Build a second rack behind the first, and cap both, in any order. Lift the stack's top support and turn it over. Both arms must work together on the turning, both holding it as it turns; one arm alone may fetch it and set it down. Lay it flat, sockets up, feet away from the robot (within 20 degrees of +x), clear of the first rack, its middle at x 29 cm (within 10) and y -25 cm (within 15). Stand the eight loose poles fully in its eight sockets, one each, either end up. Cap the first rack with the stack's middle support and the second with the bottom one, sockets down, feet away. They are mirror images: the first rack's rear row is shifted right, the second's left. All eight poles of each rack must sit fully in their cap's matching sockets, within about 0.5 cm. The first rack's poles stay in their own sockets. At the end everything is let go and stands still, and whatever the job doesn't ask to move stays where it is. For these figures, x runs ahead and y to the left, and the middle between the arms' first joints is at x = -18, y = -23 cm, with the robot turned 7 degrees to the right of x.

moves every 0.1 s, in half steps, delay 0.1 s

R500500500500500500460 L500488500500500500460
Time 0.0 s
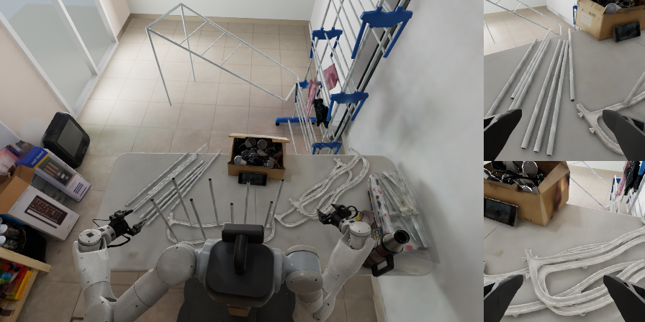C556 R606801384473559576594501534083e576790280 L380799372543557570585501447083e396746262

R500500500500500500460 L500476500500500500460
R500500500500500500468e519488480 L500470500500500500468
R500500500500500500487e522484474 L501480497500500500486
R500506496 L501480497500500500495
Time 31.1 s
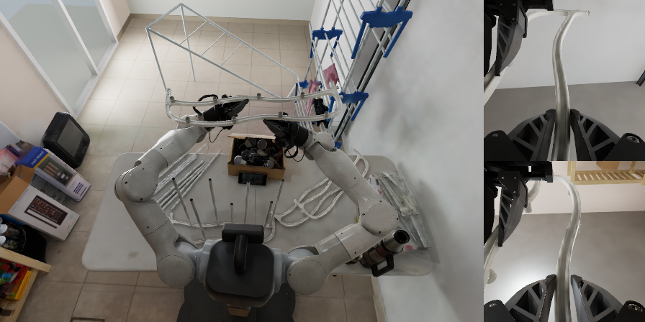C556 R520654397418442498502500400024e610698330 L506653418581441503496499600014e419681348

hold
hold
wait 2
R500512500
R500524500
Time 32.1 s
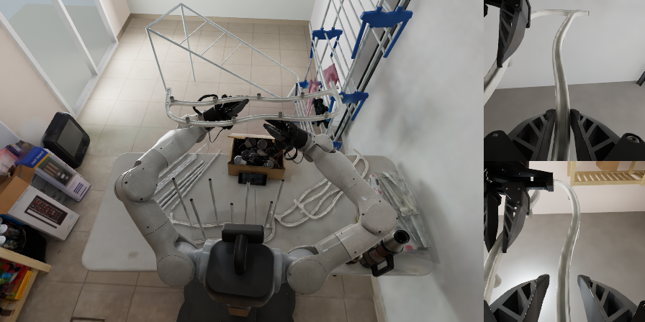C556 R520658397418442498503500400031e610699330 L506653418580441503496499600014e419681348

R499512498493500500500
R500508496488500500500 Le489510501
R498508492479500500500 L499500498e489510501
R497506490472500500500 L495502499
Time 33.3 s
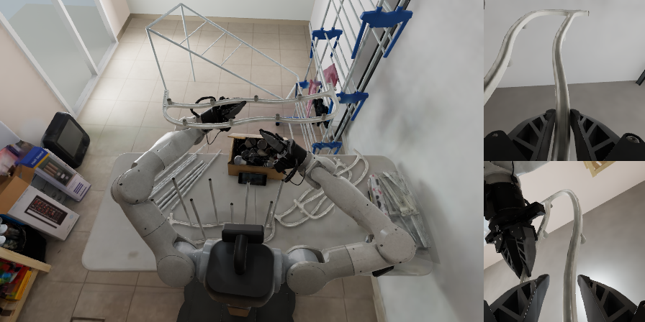C556 R517664391418453532501442418031e620707311 L504654416580441503496500600014e416682346

R487492468467500498500 L491502492e481512495
R485494469465498499500 L491504492e479514496
R485490469468500500500 L488504491501500502490
R484492472467500498500 L491506489
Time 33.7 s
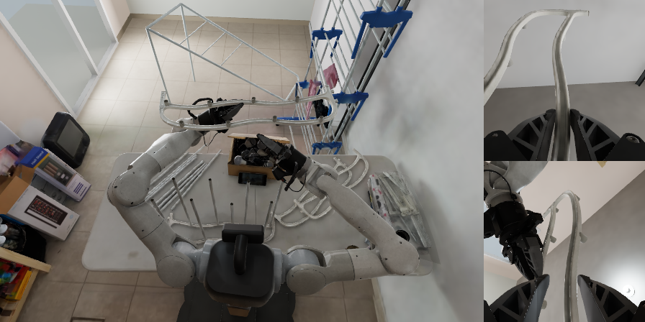C556 R515664387418464544501422438031e621710305 L502655414581441504496500600014e413683345

R486488471467500498500 L489502488
R487488473467500498500 L489504488
R485486474467500498500 L489504488501502502490
R484486477467500498500 L489504488
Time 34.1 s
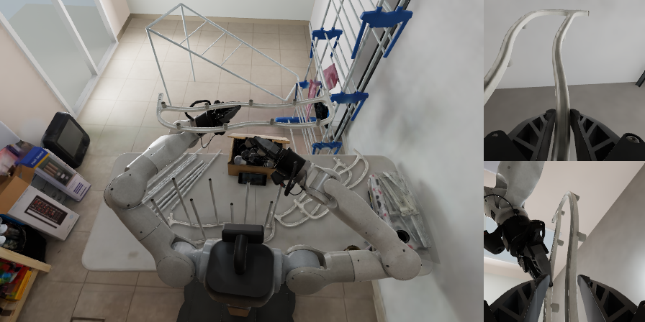C556 R512663382417478552500407462031e621708303 L499655412581442503496500600014e411684343

R486484480467500498500 L487504489
R485484481467500498500 L486506487502500503490
R486482483467502498500 L488506486
R485482486467502498500 L488504486
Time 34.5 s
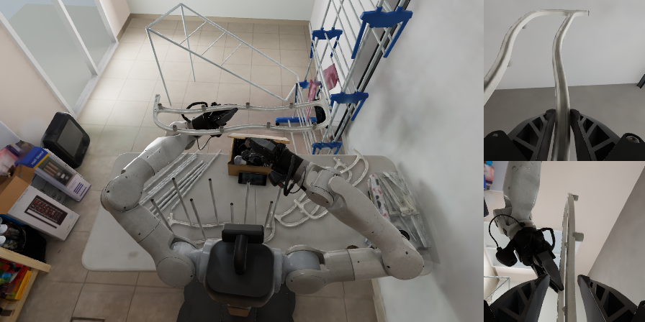C556 R509661378417494556499401489031e619702303 L496657410582443503497500600014e408684341

R485482486467500498500 L487506485
R484484488467500498500 L487506485499500503490
R485484490465500499500 L487506485
R484486493465500499500 L485506486502500503490e478518490
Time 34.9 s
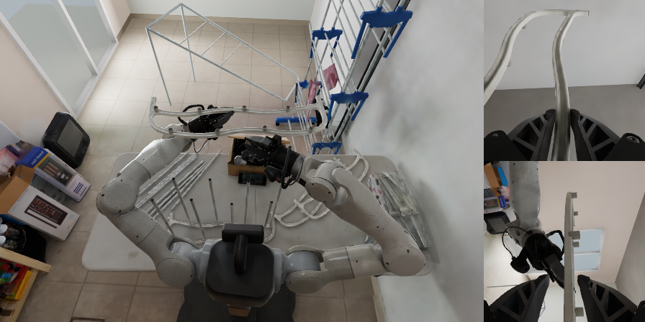C556 R505659376417511555498401516031e615693304 L494658408582443503497500600014e405685338

R485486495465502499500 L486506487e478520490
R485488495465502499500 L486504487
R483488494465500499500 L487506485499502503490
R482490497465500499500 L485506486
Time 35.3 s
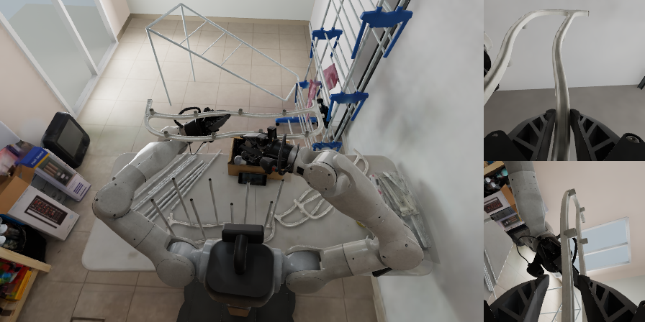C556 R502658374417526550498410543031e610684306 L490659405583444503497500600014e402687336

R483492498465500499500 L484506484
R484494500465500499500 L484508484502500503490
R482496501463500500500 L484506484
R480498502463500500500 L484506484
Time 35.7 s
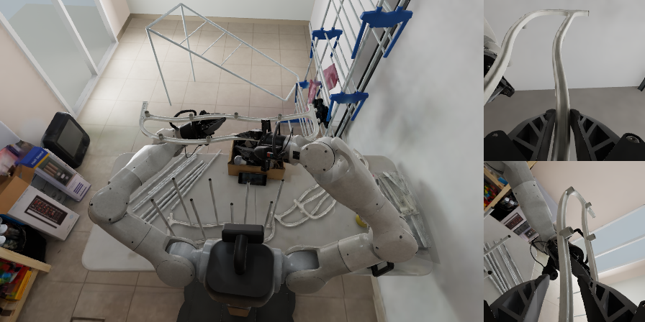C556 R498657373417539541497424565031e603676309 L487660403584446502497500600014e399688333

R481500504462500499500 L484508484502502503490
R481502504462498499500 L484508484
R484502504465500499500 L484506484
R487504505468500500500 L486506483
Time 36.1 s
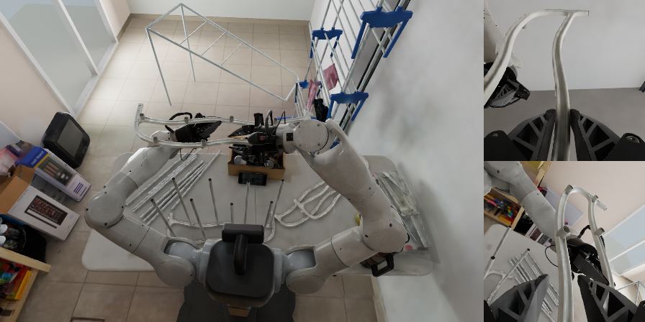C556 R493657373417549527495445584031e595671314 L483661400584446501498500600014e396690330

R489502504479500500500 L490504487
R489506504481500499500 L492504491500500504490
R487506498477498500500 L491506489
R489506501477500500500 L490504490e483522491
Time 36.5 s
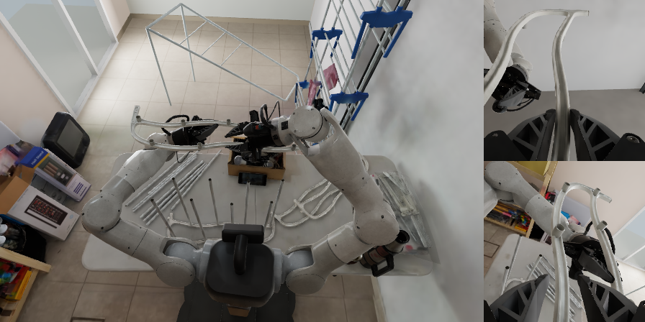C556 R490658373417553518494461592031e590668318 L481662398585447501499500600014e394692327

R495504503484500500500 L493504492e485522495
R494504501486500499500 L494504494
R493506500486500499500 L496506493
R491506500486500499500 L493504492
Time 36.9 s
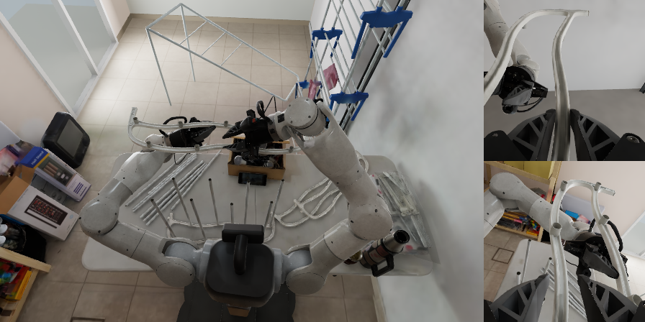C556 R489659373417555510494473596031e587667321 L479663396585448501499500600014e392694326

R493506500486500499500 L493502492
R493506500486500499500 L496504493
R496504500491500500500 L497504495
R497504502491500500500 L497502495502500503490
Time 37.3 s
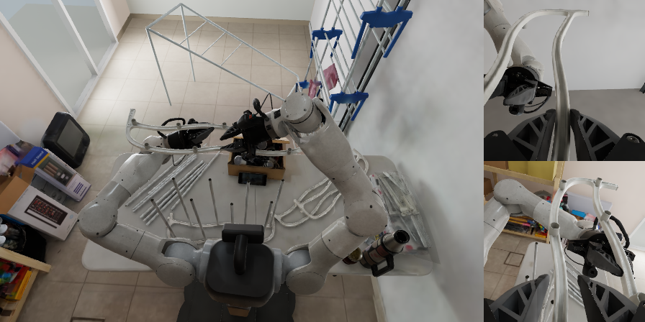C556 R487660372417556505493482598031e584667323 L478664395585448501499500600014e391695324

R496504500488498500500 L496502493
R493506500486498499500 L494502494
R493506500487500501500e486492499 L493504495
R493504500488500500500e486492496 L494504494
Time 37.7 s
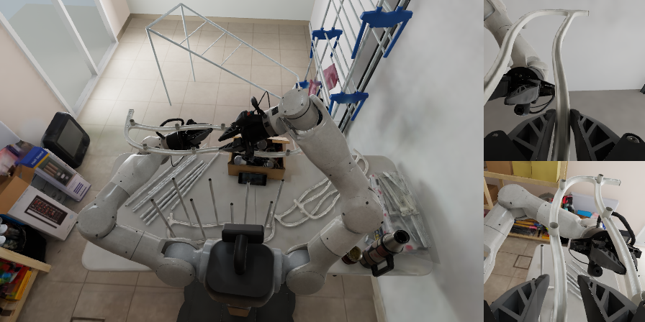C556 R485661372417556499492490599031e583666324 L476664394586448501499500600014e390696323

R496504500490500499500 L496504493
R495504499488500500500 L495504491
R496506500490500499500 L496504493
R498504501 L498502497
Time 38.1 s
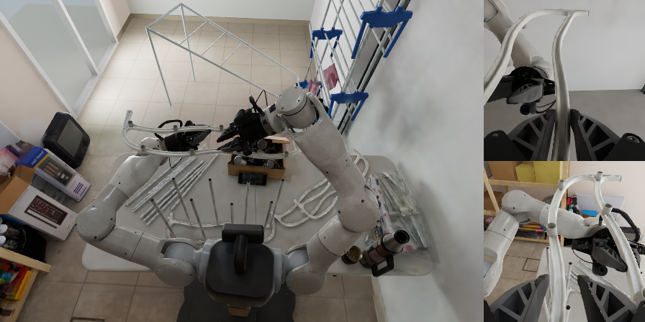C556 R484661372417556494492498600031e581665325 L475664393586448501499500600014e389697322

hold
hold
hold
R499504498
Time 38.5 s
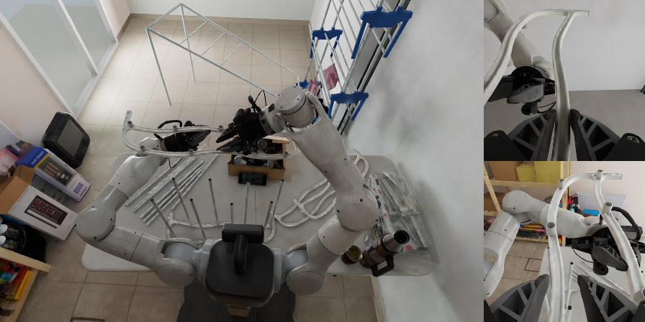C556 R484662372417556494492499600031e580665325 L475665393586448501499500600014e389698322

R497508495
R499510494
R498508492
R498506492499498498500
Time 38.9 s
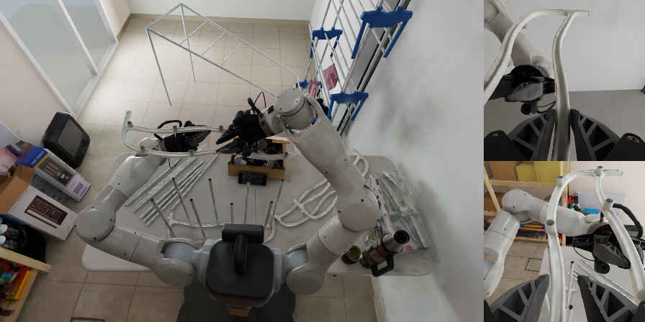C556 R484663371418556494492500600031e581666325 L475664393586449501499499600014e389698322

R498506492e493492488
R498506497e495492487
R499510498
R497510499
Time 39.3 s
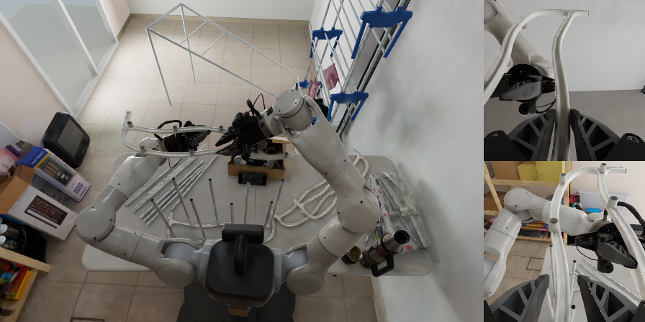C556 R483665370418557493491501600031e581665324 L475665393586449501499499600014e389698322

R500506500
R500506500
R500508500
R499510498
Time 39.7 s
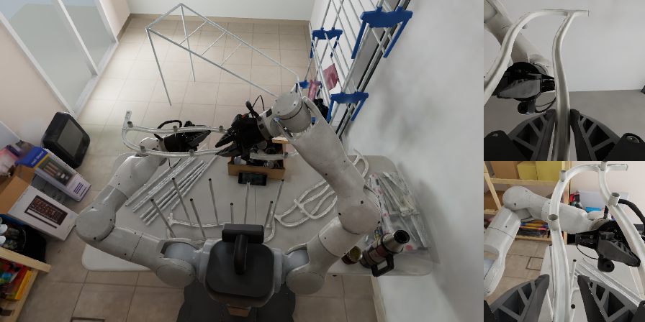C556 R483666370418557493491500600031e581665323 L475665393586449501499499600014e389698322

R500508500
R500504500
Re497494490
R500502500500500500469e497494490
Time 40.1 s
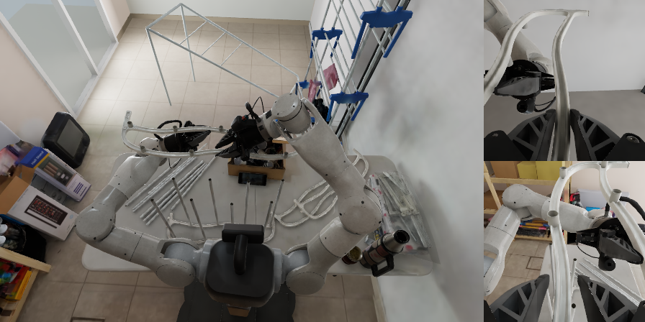C556 R483667370418557493491500600031e582665323 L475665393586449501499499600014e389698322

R499502498502502499469
R499500498500500500483
R499500498500500500486
R499500498500500500486
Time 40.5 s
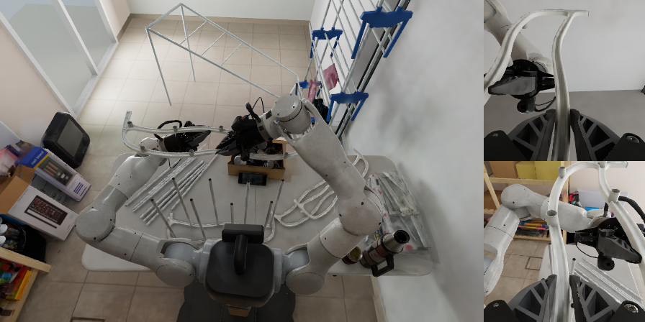C556 R483667371418557493492500600015e581665322 L475665393586449501499499600014e389698322

R499500498500500500486
hold
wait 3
L500500500498500501518
L500500500498500501518
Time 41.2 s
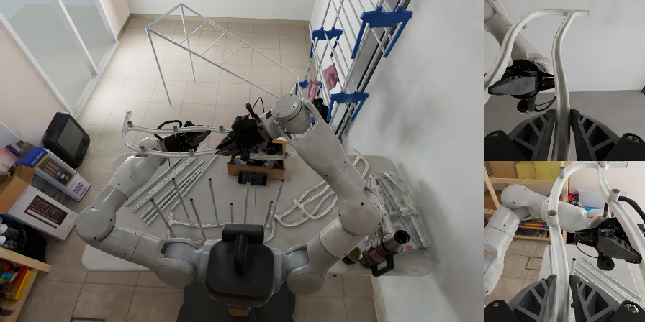C556 R483667371418557493492500600015e581665322 L475665393586449501499500600016e389698322

L500500500501500502514
R501498502
R501498502
R501498502
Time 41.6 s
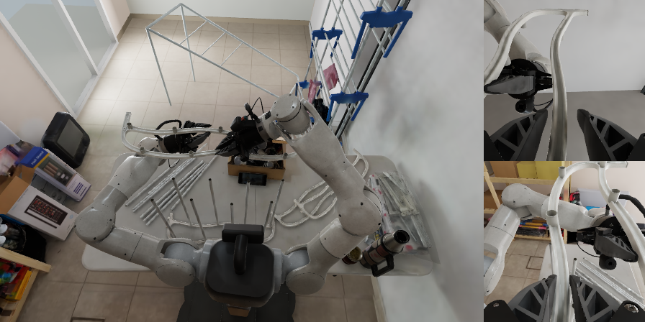C556 R483668370418557493492500600015e581665322 L475664393586449501499500600031e389698322

R501498502
R501490502
R501484502
R500484500
R500488500
R500490500
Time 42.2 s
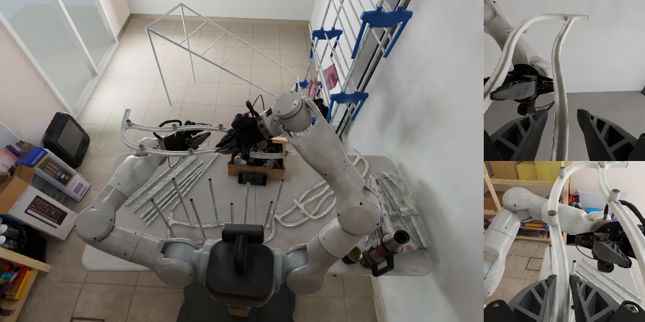C556 R483665370418557493492500600015e580664322 L475665393586450501499500600031e389698322

R500490500
R500490500
R500490500
R498492501
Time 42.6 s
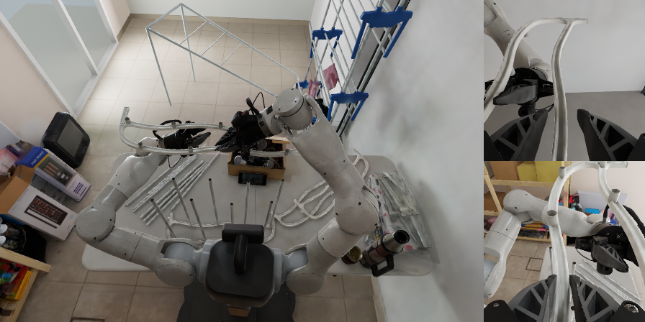C556 R483662370418557493492500600015e579664322 L475665393586450501499500600031e389698322

R498492501
R500492500
R501494502
R501494502 L500500500500500500491
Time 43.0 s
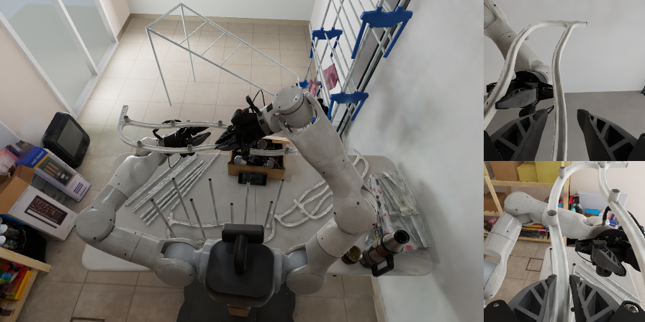C556 R483661370418557493492500600015e577663322 L475665393586450501499500600031e389698322

R501494502 L500500500500500500491
R501494502 L500500500500500500494
R499494503
R498492501 Le497510502
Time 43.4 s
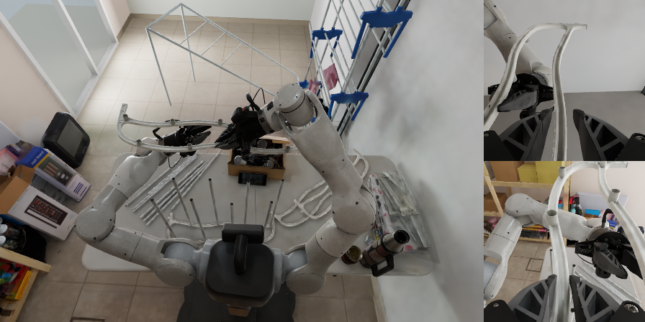C556 R483659370418557493491500600015e576663323 L475665393586450501499500600023e389698322

R501492502 Le497510502
R501494502
hold
hold
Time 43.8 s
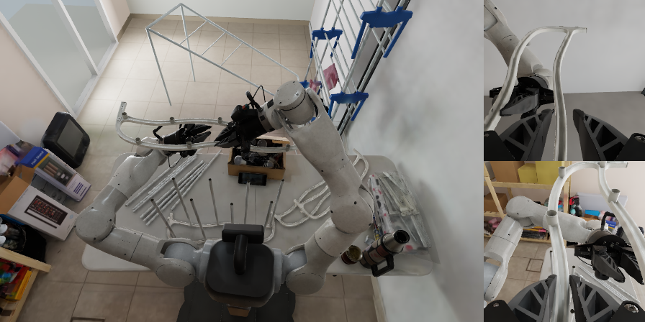C556 R483657370418557493491500600015e575662323 L475665393587450501499500600022e389699322

hold
hold
hold
hold
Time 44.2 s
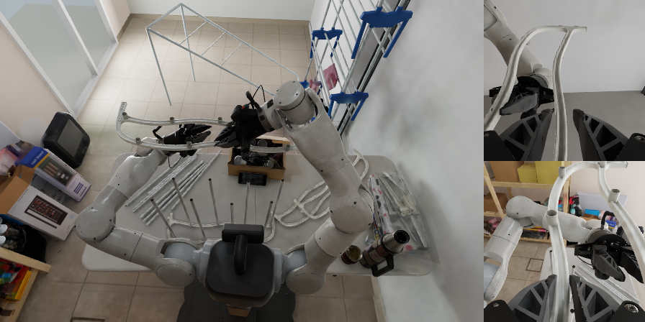C556 R483657370418557493492500600015e575662323 L475665393586450501499500600022e388699322

hold
L489502513493498495500e497508499
L459514553469492483500e489528497
L420540601442484467500e479554491
L381586635418480457500e473578481
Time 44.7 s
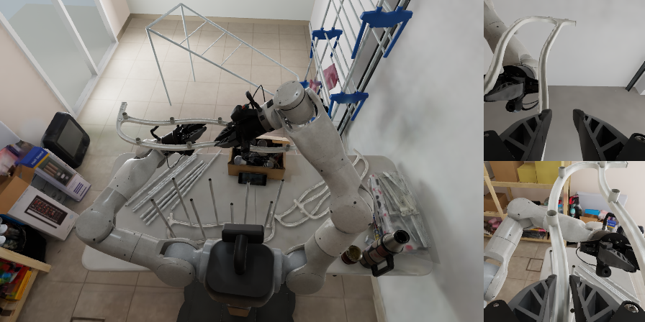C556 R483657370418557493492500600015e575662323 L468666401581443514495516599022e387704321

L355648645400482449500e472594468
L346708630390484441500e477600451
L358758590386490438500e484600436
L386780538391498438500e492592422
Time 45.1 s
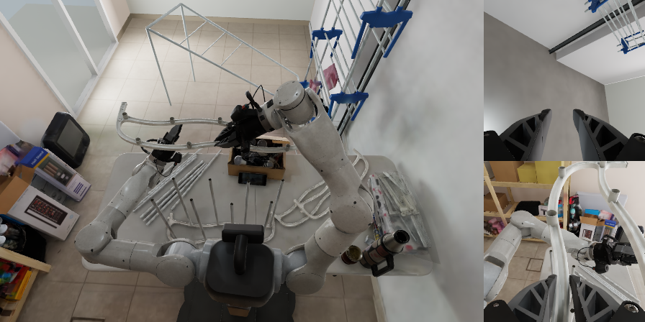C556 R483657370418557493492500600015e575662323 L438701430552448567504581559022e382722313

L414770487404504437500e501578414
L451734450421506439500e510562416
L474684434439506450500e514544423
L489626437458506462500e514528439
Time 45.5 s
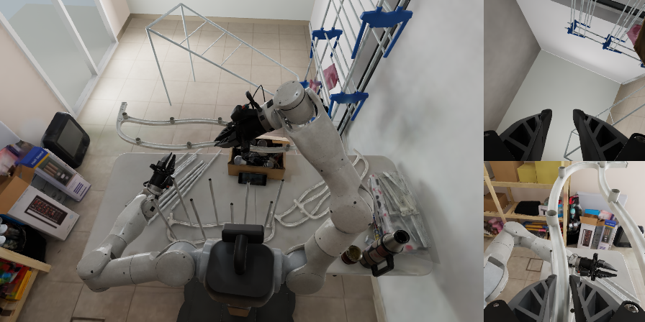C556 R483657370418557493492500600015e575662323 L421754426538482591545589498022e382738296

L495568459477502476500e509514463
L500522484492502491500e504504486
L502504496
hold
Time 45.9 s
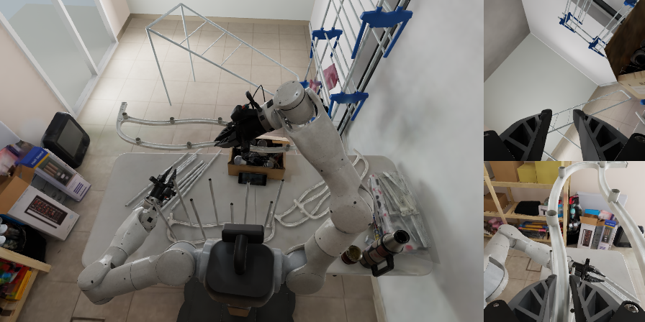C556 R483657370418557493492500600015e575662323 L420767419539491592557580484022e384741289

hold
hold
L493512504495498499500e501502502
L475550509481492495500e500506504
L456598511465488490500e501510506
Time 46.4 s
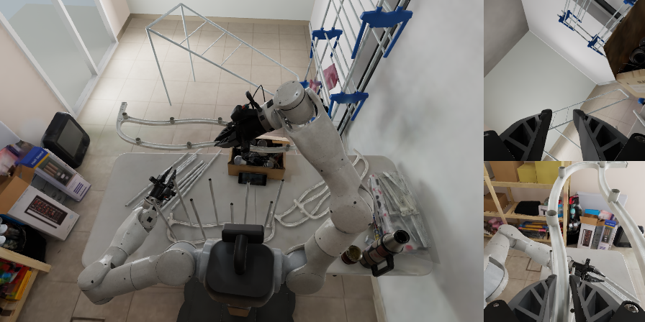C556 R483657370418557493492500600015e575662323 L419770420537494593559579481022e384742289

L445638504450486485500e501514511
L440662493441486478500e502518512
L448674474436488472500e503520517
L462668457434488469500e503518517
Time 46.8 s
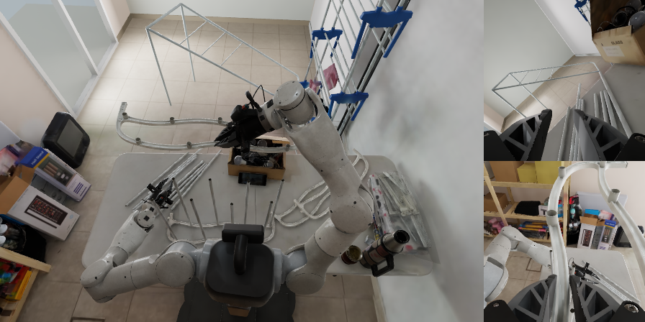C556 R483657370418557493492500600015e575662323 L408801419530526592571557460022e384744291

L480648445438490464500e503516517
L495618443446494462500e503514517
L502588448457494465500e502512515
L505558460471496473500e501508511
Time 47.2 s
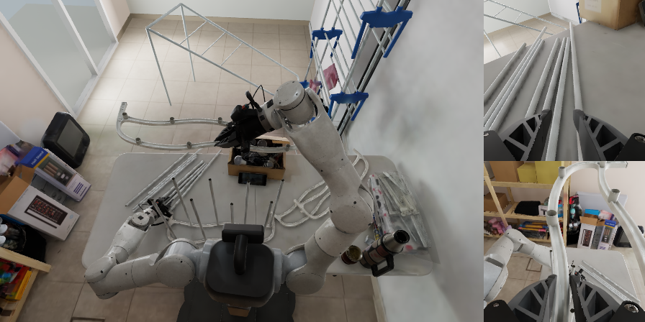C556 R483657370418557493492500600015e575662323 L406830407537555575584514448022e385748294

L505532476482498485500e501504506
L499510494493498495500e499502503
hold
hold
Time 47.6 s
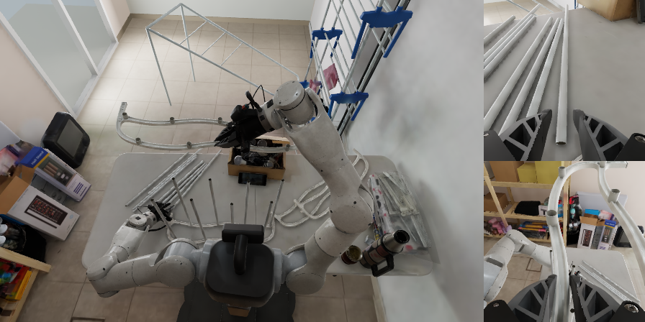C556 R483657370418557493492500600015e575662323 L406836403542559569586500449022e385749295

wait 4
R505518518e503506510
R523566561493500500490e516522532
R546638612483502498490e533546562
R562708637476504498490e547570582
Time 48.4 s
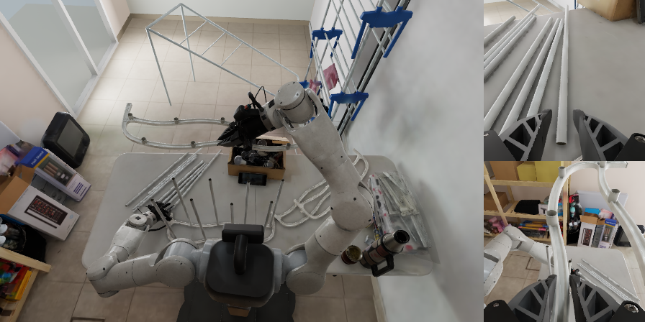C556 R486666378418557492491502600015e578666327 L406836403542559569586500449022e385749295

R570758622471502498490e555590584
R569788580468498500490e557604576
R562788531465496504490e554610562
R550756490466496505490e546602545
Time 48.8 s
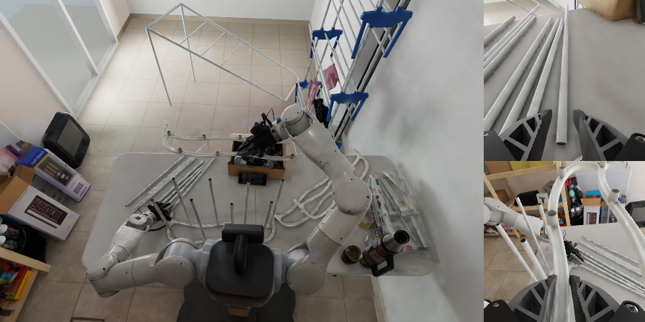C556 R500718400418555482492520598015e588683342 L406836403542559569586500449022e385749295

R535698468472498504490e535582529
R519620468481498504490e521552513
R506546483493498504490e509522504
R500508496
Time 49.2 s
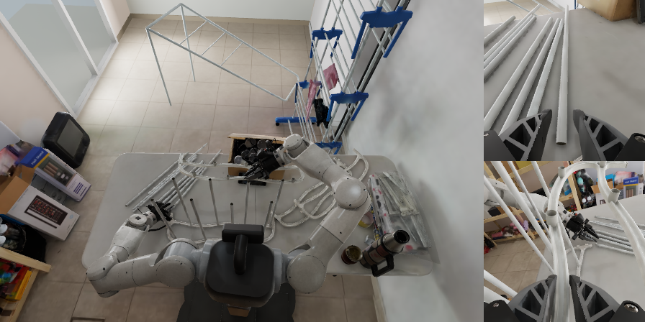C556 R506752396417549472489535593015e594697348 L406836403542559569586500449022e385749295

hold
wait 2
R500518509502502499490e499506505
R506572531510502494490e491526521
R513642555519502489490e481554539
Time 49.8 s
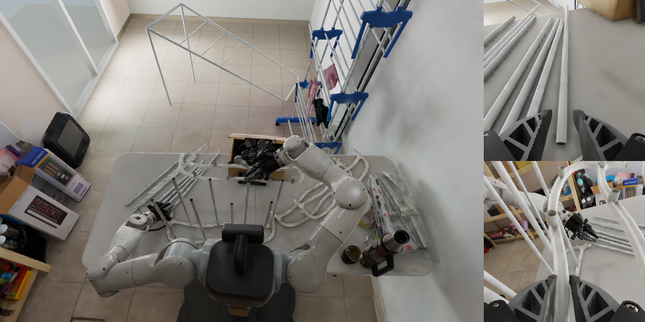C556 R507756398417550474490532594015e594700349 L406836403542559569586500449022e385749295

R516696560524500489490e470582549
R518728547525498488490e466604549
R515738522526492490490e464616541
R508724493522488494490e463620528
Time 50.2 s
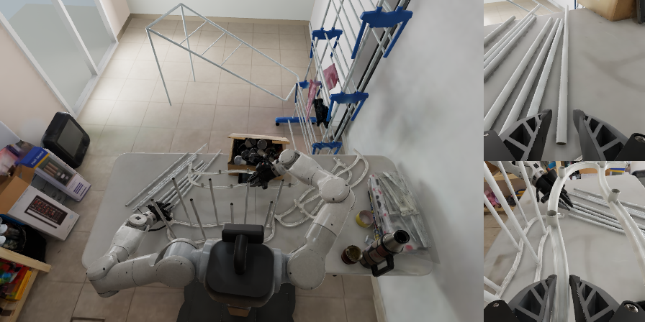C556 R510796409422561484490512599015e588716357 L406836403542559569586500449022e385749295

R499692470518486499490e465610515
R496648461513488502490e471588505
R496590468505492501490e482556501
R498536485e493524500
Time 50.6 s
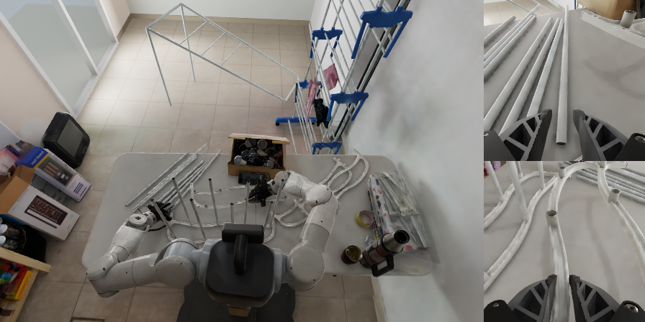C556 R510831404424563485481500598015e582735361 L406836403542559569586500449022e385749295

R497504499
R498498504
hold
hold
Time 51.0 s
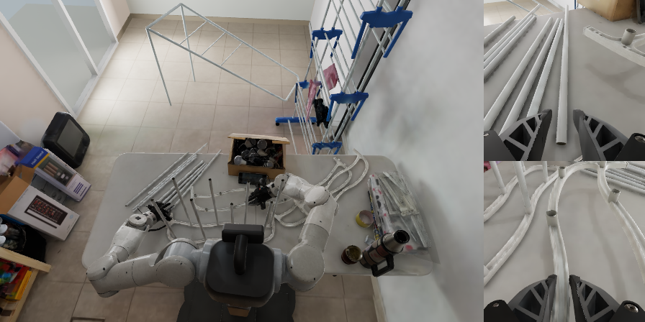C556 R510834404424564485480500598015e581738361 L406836403542559569586500449022e385749295

R497498499
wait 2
R499504498
R500508500
R503510501
R504508502
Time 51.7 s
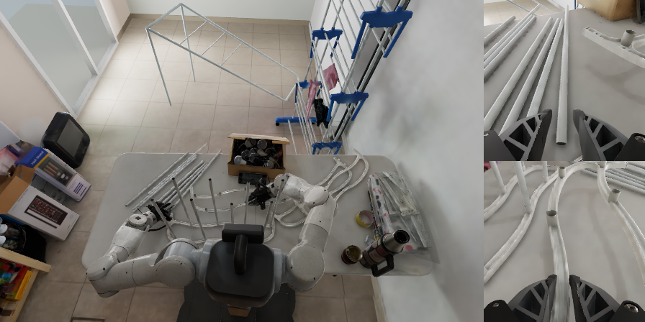C556 R510834403424563485480499598015e581738361 L406836403542559569586500449022e385749295

R504508502
R504510502
R503506501
R503506501
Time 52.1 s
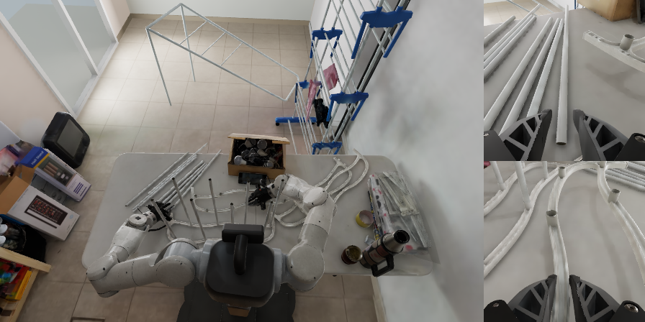C556 R510836404424563485480499598015e580740361 L406836403542559569586500449022e385749295

R501508502
R503510501
R503508501
R504508502
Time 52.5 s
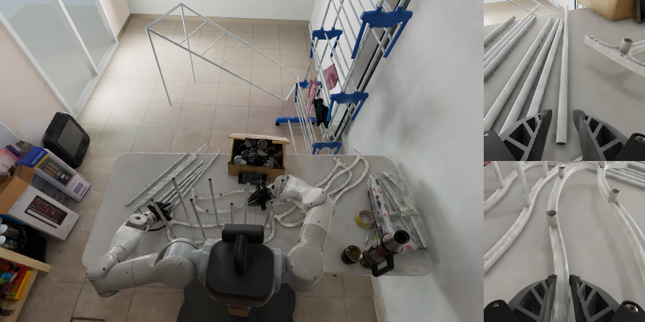C556 R511838404424563485480499598015e579741361 L406836403542559569586500449022e385749295

R502508503
R502506503
R501506502
R501508502
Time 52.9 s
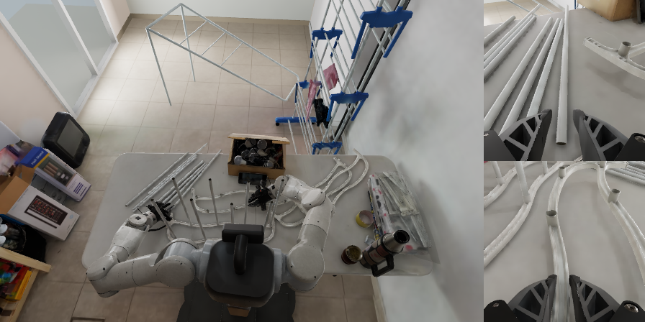C556 R511839404424563485480499598015e579742361 L406836403542559569586500449022e385749295

R500510500
R500508500
R501508502
R501510502
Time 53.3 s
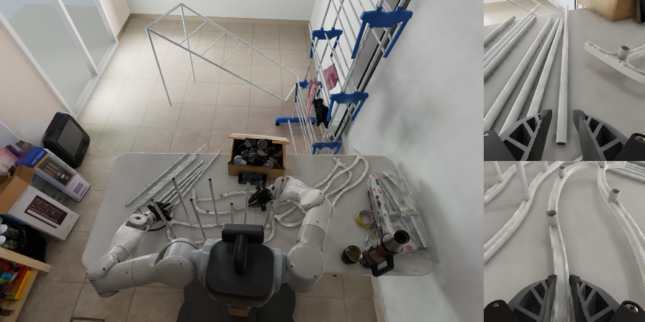C556 R511841404424563485480499598015e578744361 L406836403542559569586500449022e385749295

R501510502
R501508502
R499508503
R498508501
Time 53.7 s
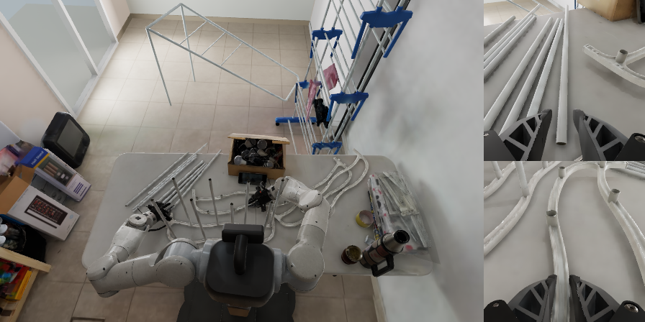C556 R511843404424563485480499598015e577745360 L406836403542559569586500449022e385749295

R500508500
R501508502
R501508502
R501508502
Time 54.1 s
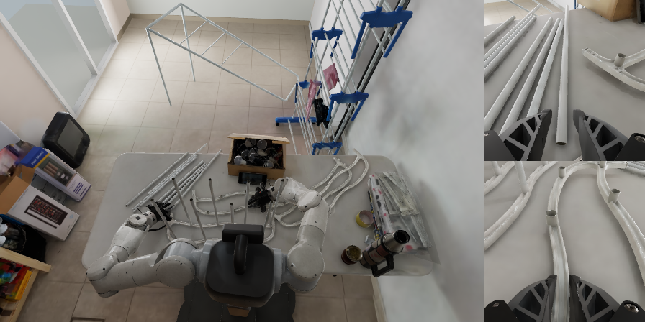C556 R511844404424563485480499598015e576747360 L406836403542559569586500449022e385749295

R501508502
R500508500
R500508500
R501510502
